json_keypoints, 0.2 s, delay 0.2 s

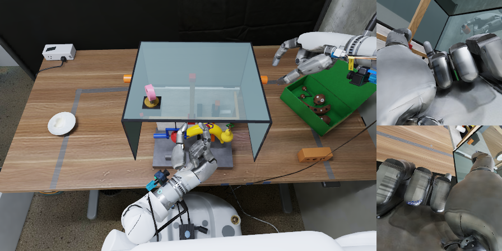R 434 -227 421, -1 38 -93, -99 13 7, 52, tips -67 -135 231, -65 -197 231, -28 -145 132, -7 -147 129, 13 -153 122. L 366 -4 305, 83 2 56, 3 -100 -1, 29, tips -67 148 218, -67 186 219, -33 152 123, -12 153 120, 8 160 113. Camera 33 31 868, 51 -3 -86, -7 -100 0
{"right": {"points": [436.2, -272.6, 532.4, 470.1, -232.0, 418.8, 398.9, -222.5, 423.8], "thumb": [-67.5, -134.7, 231.2], "index": [-65.3, -197.0, 231.5], "middle": [-28.2, -145.2, 131.7], "ring": [-7.3, -147.0, 129.1], "little": [12.6, -153.1, 122.2]}, "left": {"points": [266.6, -6.8, 237.1, 366.5, -28.6, 304.5, 365.0, 20.2, 304.8], "thumb": [-66.9, 148.2, 217.7], "index": [-67.4, 186.3, 219.0], "middle": [-32.9, 152.3, 122.9], "ring": [-11.6, 153.3, 120.2], "little": [8.1, 159.7, 113.4]}}

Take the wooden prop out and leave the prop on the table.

{"right": {"points": [425.7, -261.8, 550.0, 447.9, -215.9, 435.2, 374.8, -210.3, 447.4], "thumb": [-67.4, -134.8, 231.2], "index": [-65.2, -196.7, 231.5], "ring": [-7.3, -147.0, 129.2]}, "left": {"points": [266.7, -6.6, 236.8, 366.5, -29.8, 304.3, 365.0, 21.4, 304.7], "thumb": [-66.5, 149.1, 217.5], "index": [-67.3, 186.2, 218.9], "ring": [-11.6, 153.4, 120.1]}}
